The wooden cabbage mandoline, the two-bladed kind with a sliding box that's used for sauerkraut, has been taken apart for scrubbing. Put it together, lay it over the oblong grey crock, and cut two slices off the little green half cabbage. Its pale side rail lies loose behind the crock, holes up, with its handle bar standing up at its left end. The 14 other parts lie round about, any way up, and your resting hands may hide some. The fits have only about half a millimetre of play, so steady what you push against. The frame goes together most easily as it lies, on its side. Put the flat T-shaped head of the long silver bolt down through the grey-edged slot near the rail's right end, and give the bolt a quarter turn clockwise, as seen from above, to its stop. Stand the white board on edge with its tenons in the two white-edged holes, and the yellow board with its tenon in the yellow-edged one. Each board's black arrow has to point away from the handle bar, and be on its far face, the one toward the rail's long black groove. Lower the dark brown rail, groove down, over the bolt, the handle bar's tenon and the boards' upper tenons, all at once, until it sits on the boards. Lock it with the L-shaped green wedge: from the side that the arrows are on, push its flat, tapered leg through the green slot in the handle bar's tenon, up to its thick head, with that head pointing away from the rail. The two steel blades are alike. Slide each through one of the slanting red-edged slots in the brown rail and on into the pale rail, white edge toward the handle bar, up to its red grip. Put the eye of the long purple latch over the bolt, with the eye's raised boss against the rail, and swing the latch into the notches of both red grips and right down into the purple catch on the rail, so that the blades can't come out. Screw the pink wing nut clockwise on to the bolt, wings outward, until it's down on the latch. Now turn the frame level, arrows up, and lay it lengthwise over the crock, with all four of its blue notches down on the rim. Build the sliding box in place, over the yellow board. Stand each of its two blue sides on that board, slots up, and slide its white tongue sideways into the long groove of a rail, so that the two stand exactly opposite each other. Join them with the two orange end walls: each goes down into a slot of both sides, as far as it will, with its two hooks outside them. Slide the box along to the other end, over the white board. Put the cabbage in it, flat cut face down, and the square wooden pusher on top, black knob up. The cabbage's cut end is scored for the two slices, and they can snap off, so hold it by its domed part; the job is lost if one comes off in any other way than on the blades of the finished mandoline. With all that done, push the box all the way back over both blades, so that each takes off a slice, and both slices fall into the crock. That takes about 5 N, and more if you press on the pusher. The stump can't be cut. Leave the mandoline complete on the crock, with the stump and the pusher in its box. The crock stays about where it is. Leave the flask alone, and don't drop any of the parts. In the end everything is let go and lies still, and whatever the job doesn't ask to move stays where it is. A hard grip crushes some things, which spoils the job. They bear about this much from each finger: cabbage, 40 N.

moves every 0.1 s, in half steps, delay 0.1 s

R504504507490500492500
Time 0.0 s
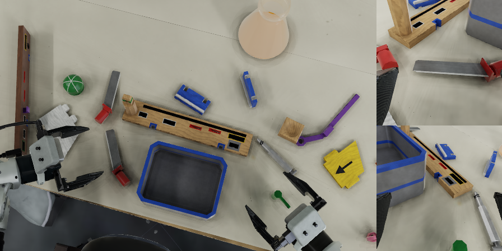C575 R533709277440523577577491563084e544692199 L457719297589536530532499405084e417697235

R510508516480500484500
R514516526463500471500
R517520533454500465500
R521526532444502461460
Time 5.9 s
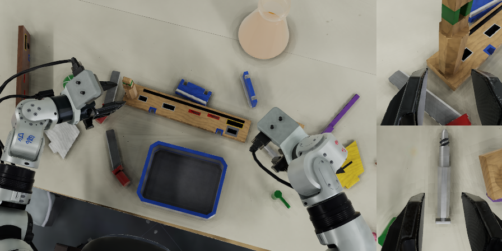C575 R543720293482597519573500568029e556672244 L468719325578551537543500410035e426695261

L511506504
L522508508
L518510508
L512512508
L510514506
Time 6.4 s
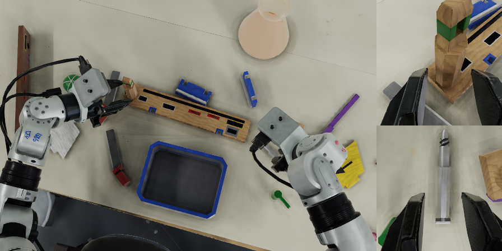C575 R543720293482597519573500568029e556672244 L471719326578551537542500409035e428695262

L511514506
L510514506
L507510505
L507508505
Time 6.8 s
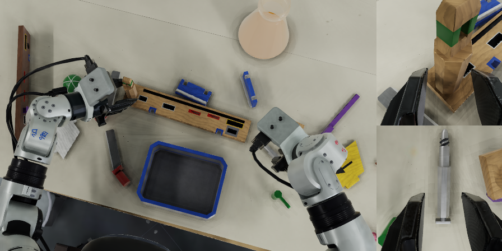C575 R543720293482597519573500568029e556672244 L474721327578551537543500410035e429695263

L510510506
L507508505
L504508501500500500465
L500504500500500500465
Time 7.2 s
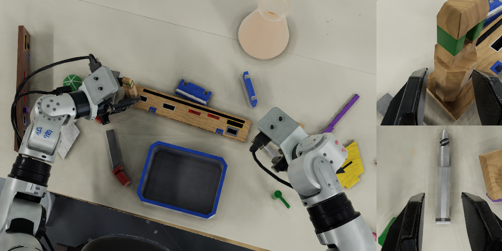C575 R543720293482597519573500568029e556672244 L475722328578551537543500410028e431696264

L500504500500500498480
L500504498498500498480
L500504498498500498480
hold
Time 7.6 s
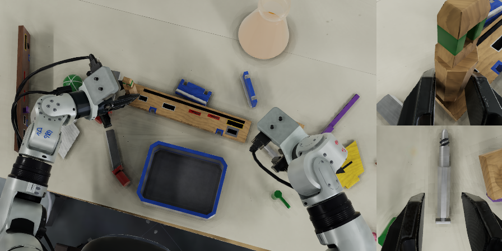C575 R543720293482597519573500568029e556672244 L475722328578550537542501409021e431696264

hold
hold
hold
L499502484500494500490
L500500471500492500490
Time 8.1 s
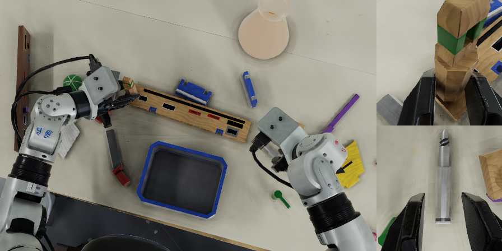C575 R543720293482597519573500568029e556672244 L475722328578550538543501410021e430696263

L500500463498492500490
L503500475
L502500479500496500490
L502500481
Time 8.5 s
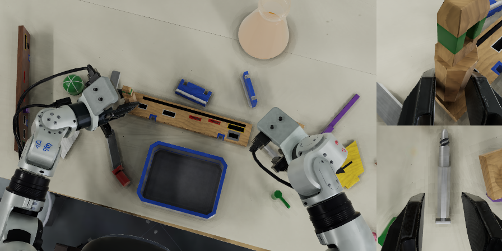C575 R543720293482597519573500568029e556672244 L475722323576550541547500412021e429698258

L502500479500496500490
L500500480
L500500480498496500490
L500500480
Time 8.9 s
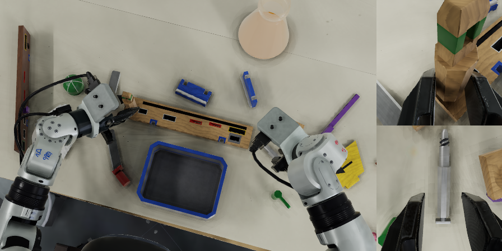C575 R543720293482597519573500568029e556672244 L475722321575550543550501413021e428699255

L501500484
L502500489
L501500494
L501500496
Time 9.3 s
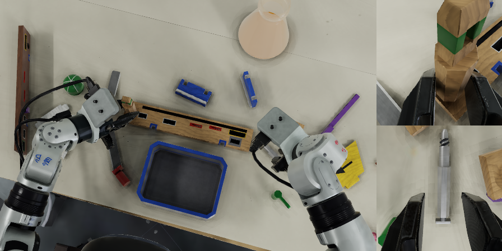C575 R543720293482597519573500568029e556672244 L475722319574550544551500414021e427700253

hold
hold
hold
hold
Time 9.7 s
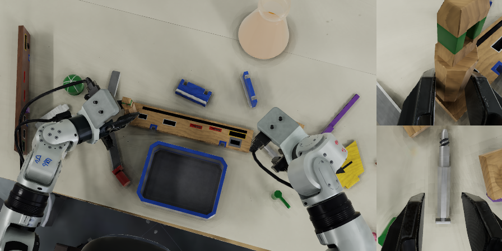C575 R543720293482597519573500568029e556672244 L475722318574550544551500414021e427700253

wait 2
L500500500500500500515
L500500500500500500515
L500500500502498500512
L501496504
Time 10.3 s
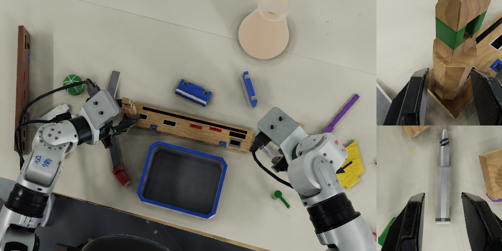C575 R543720293482597519573500568029e556672244 L475723318575551543551499414034e427700253

L501494504
L499494504
L499496504
L494492499
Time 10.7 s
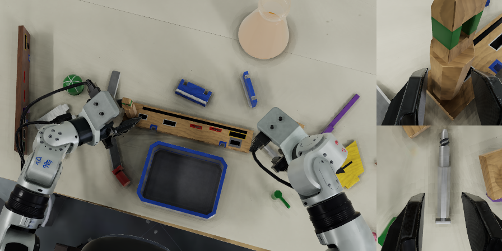C575 R543720293482597519573500568029e556672244 L475723317575550544551499414035e427700252

L486488493500502500500
L476484485
L473486481
L478486484
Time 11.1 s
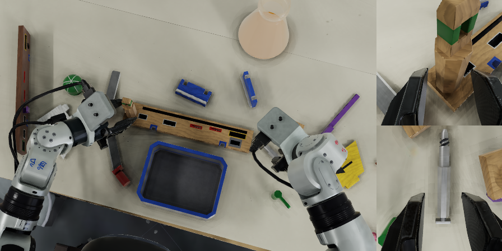C575 R543720293482597519573500568029e556672244 L472720316575550544550500414035e425700251

L481486488
L483490489
L483492489
L486494491
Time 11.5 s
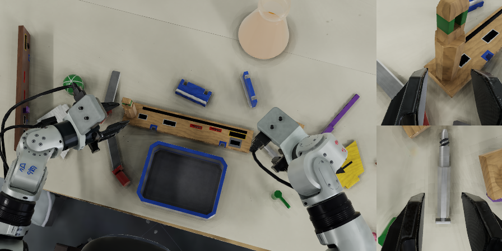C575 R543720293482597519573500568029e556672244 L469718314575550544550500413035e423699249

L484492491
L484494491
L488496492
L493500495
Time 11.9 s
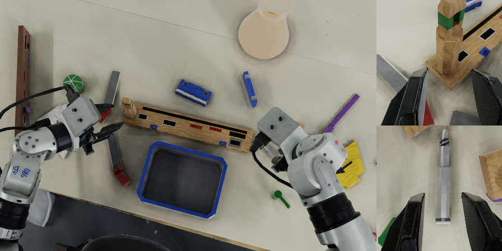C575 R543720293482597519573500568029e556672244 L467717313575550544550500413035e422698248

L495502497
L495502497
L495502497
L495504497
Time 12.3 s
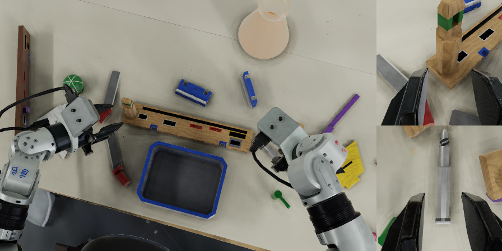C575 R543720293482597519573500568029e556672244 L467716313575549544550500413035e421698248

L498504498
hold
hold
R499512506
R498522511502498500500
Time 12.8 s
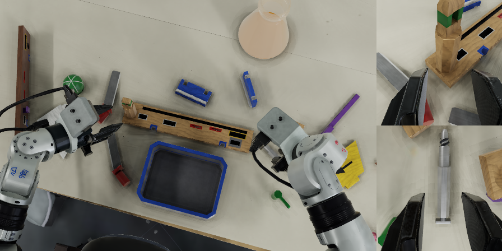C575 R543720293482597519573500568029e556672245 L467716313575550543550500413035e421698248

R500520510
R501520506
R499522506
R497524505
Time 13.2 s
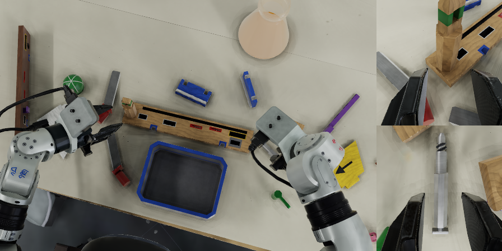C575 R543723294482596519573500569029e555674245 L467717313575550543550500414035e421698248

R499516504
R498514502
R497514503
R497516503
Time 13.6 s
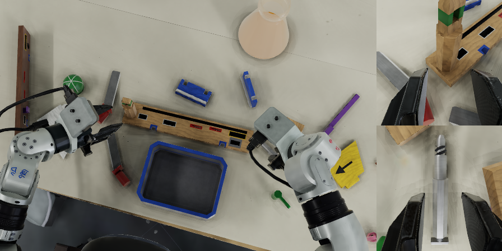C575 R542726295482596519573500568029e554675246 L467717313575550543550500414035e421698248

R498516502
R498516502
R497510503502498498471
R498506500502498498471
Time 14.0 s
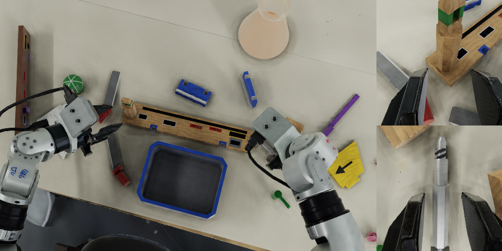C575 R542728296482596520573500569022e553677246 L467717313575550543550500414035e421698248

R500506500500500498485
R500506498500500498489
R500506498498500498489
R500506498498500498489
R499506496
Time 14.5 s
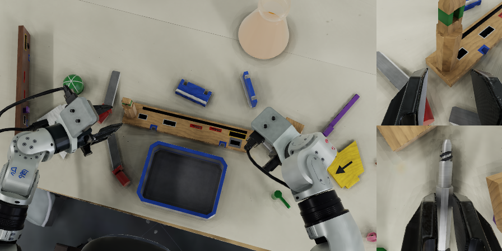C575 R542728296482596520573499569012e553677246 L467717313575550543550500414035e421698248

R499504496
R499506496
R499506496
R499504496
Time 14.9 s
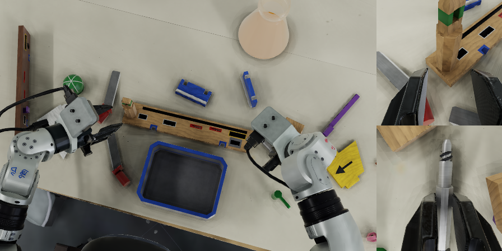C575 R542728296482596520573499569012e553677246 L467717313575550543550500414035e421698248

R499504496
R499504496
R499504496
R499504496
R499504496
R499504496
R500504498
R499504496
R499492496 L500478500502508500500
R499482494 L500456502504516499500
R498460500508492509490 L503416503505530495500
R498438511520482516490 L505390503504538491500
R480406529535470531490 L514376497498542474494
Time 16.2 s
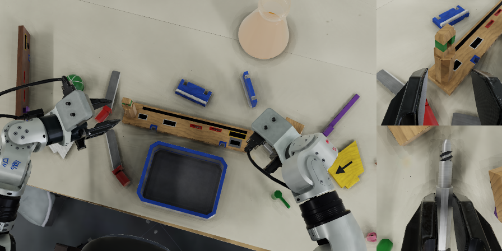C575 R542725295481596521571499570012e554675245 L467707313580549534538502408035e419694253

R460384541544460542490 L524372489492542461494
R437374557543458548490 L533384483484534446500
R422372564539460549490 L539398481481526439500
R408376565531470549490 L545422480475514434500
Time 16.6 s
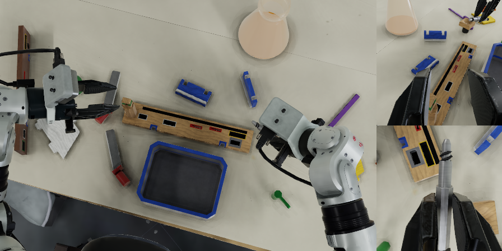C575 R535708302455583533556497583012e556672244 L472686312595528512515492401029e421688262

R400382558521478549490 L548434484475506432500
R400384550515490550490 L548450486475496434500
R403382543511498551490 L550462485480490435500
R404378529508508558490 L549484491485480442500
